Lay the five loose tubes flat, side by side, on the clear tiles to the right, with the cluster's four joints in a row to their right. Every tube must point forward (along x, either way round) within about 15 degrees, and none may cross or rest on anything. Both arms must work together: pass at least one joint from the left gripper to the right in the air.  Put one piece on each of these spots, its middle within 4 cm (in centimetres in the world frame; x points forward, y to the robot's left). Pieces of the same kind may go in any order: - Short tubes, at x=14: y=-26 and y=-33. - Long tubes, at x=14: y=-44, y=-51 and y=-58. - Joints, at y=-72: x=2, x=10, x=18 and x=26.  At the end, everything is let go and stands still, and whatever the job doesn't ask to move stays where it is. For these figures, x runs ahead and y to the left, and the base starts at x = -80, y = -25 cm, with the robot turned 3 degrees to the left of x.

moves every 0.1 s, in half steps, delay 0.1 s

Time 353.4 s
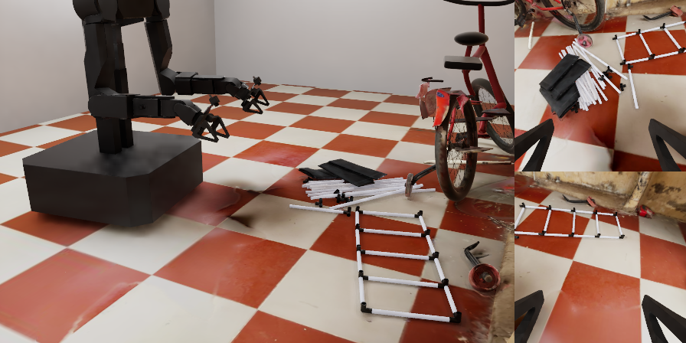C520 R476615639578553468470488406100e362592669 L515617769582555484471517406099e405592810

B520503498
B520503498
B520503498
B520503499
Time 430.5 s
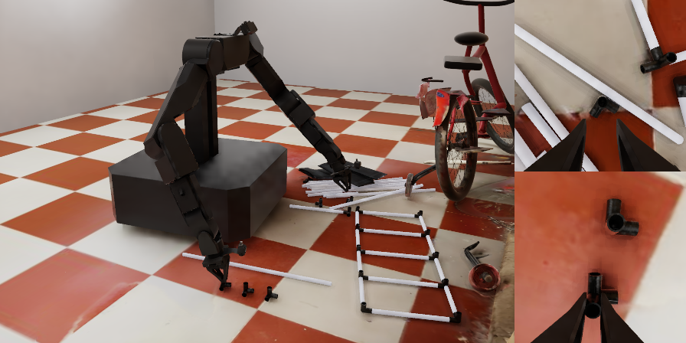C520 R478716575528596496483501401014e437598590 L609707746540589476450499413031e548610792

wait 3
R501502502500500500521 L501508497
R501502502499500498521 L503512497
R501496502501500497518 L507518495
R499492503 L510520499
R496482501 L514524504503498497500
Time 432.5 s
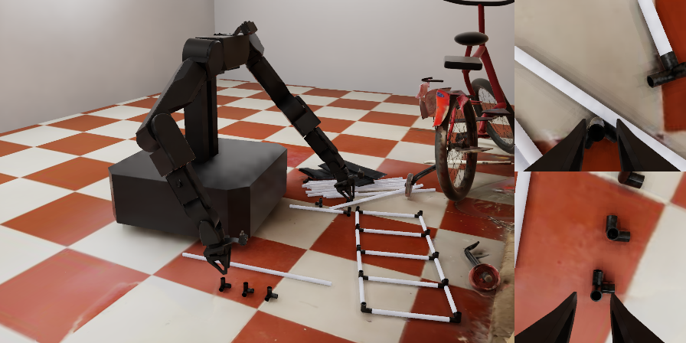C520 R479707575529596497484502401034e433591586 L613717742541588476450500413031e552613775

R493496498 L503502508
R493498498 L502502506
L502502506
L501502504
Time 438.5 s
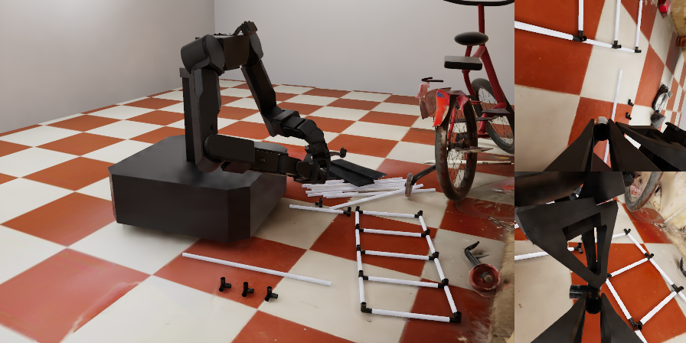C520 R565662663567549556572478434014e471610599 L569663666513571430491431428014e534627769

R498502501501500502487
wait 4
L500500500502500499525
L500502500502500499525
L499500496500500500521
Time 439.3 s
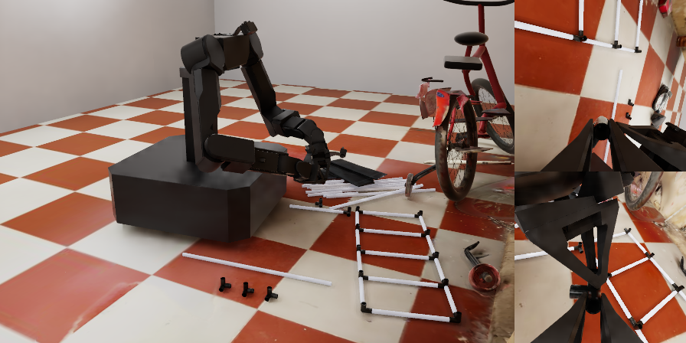C520 R565662663566550556572478434014e471610599 L569663666513571431491431428034e534627769

L499502498
hold
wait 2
L498494505
L498488511
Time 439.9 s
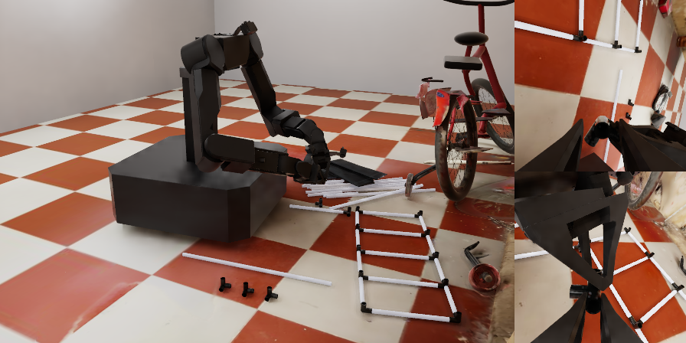C520 R565662663566550556572478434014e471609598 L569663666513571431492431428037e534627769

R486492490 L495476523
R473482478 L496474537
R445488454499508504490 L506482557506496500500
R424504442500516511490 L508496569511490502500
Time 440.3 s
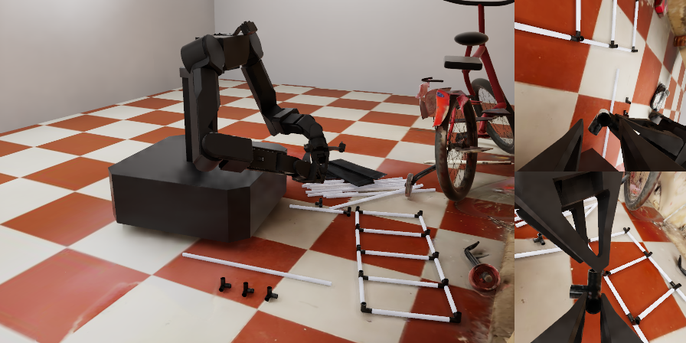C520 R562659658568550554570479432014e466607595 L568657671514571431491432427037e534627772

R398528434499522520490 L515522573518486504500
R390534429500528523490 L520544576523482505500
R389534421498530524490 L529556577529480504500
R387536421498530524490 L529564581530480506500
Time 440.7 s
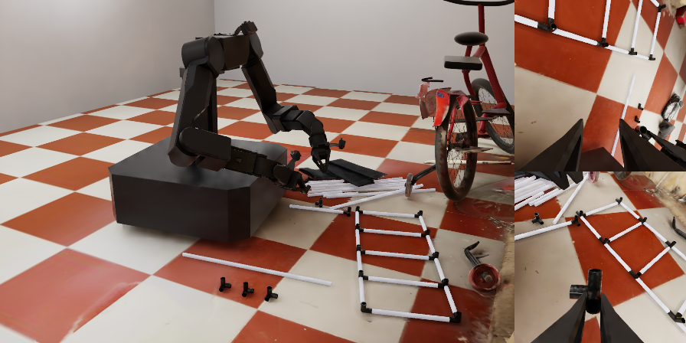C520 R541666642568562540558489419014e450600589 L571661683518580443501442418037e535625777

R390536422498530524490 L531566582530478506500
R390536422499530526490 L533568586532478506500
R389536421499530526490 L534566583532478506500
R390538418496530525490 L536564585532478506500
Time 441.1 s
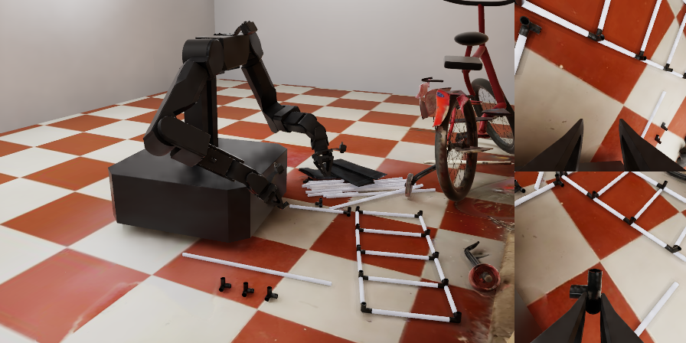C520 R520674625563574524539497408014e436590586 L576672696521590462516459410037e535625778

R388538419496530525490 L540560583531478504500
R388540417497532527490 L541558585533478503500
R388542411495532527490 L537560587534478505500
R386544407495532527490 L536560583532478506500
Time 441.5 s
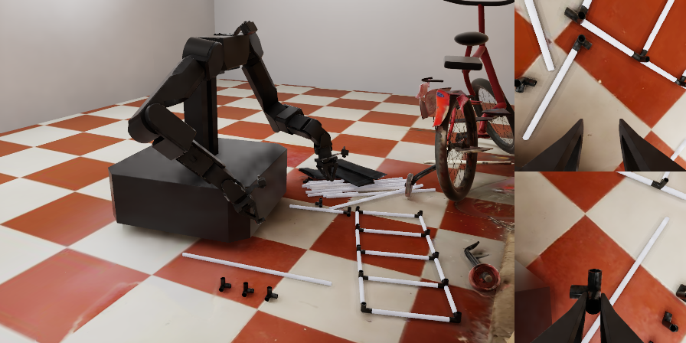C520 R499681610553584511517502402014e429581583 L582682711522596484530478407037e537624777

R385546403495532527490 L532564578530480506500
R382546402493530528490 L531564574530480506500
R384548399493530528490 L525570557524484506500
R382548400493530528490 L521574541517488505500
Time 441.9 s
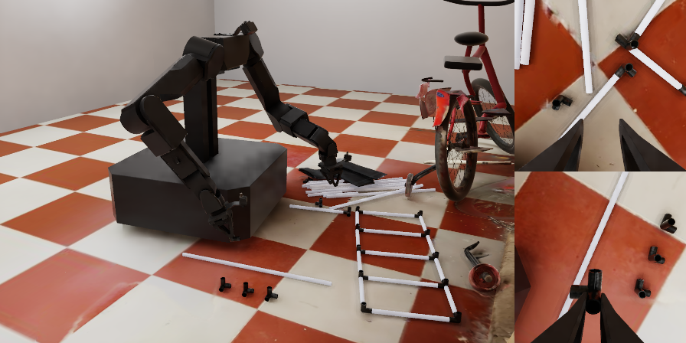C520 R477689594538593501495503400014e426577583 L588694724520598504541495409037e539623774

R396570410493522522490 L515574531512492504500
R406592421495514515490 L511570526508494504500
R429608444494510508490 L511558519505494502500
R453608468496504506490 L509550518503494503500
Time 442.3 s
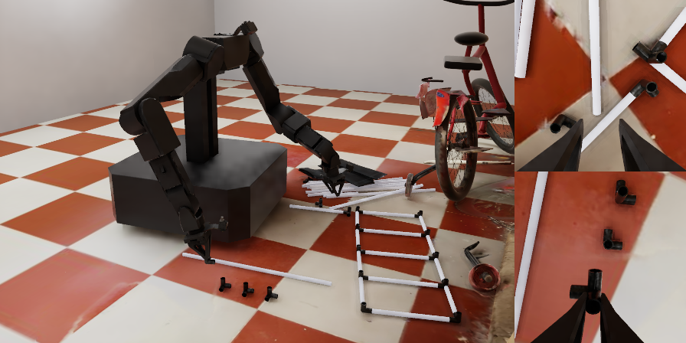C520 R460704580528596496484500401014e426582585 L591706727520598509543499410037e539624769

R480580480 L505538513
R490558478494502502490 L502528512
R493530487 L501516508
R494514489 L501508504
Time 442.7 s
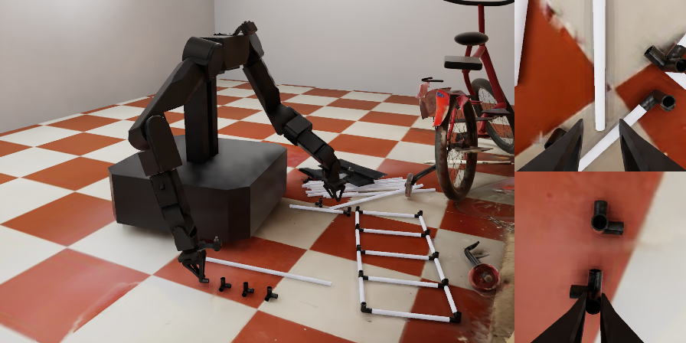C520 R458715577528596494482499402014e428593590 L592711729519598510544501410037e540624766

R498508501 L503504501
R501506504
R503506503
R503506503
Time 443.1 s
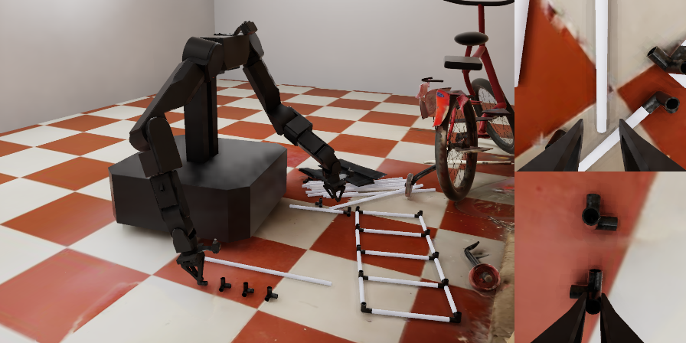C520 R457716577527596494483499402014e428594590 L592712729518598510544501410037e540624765

R501504502
hold
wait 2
R498502501500500500521 L502508499
R498502501500500500521 L502514499
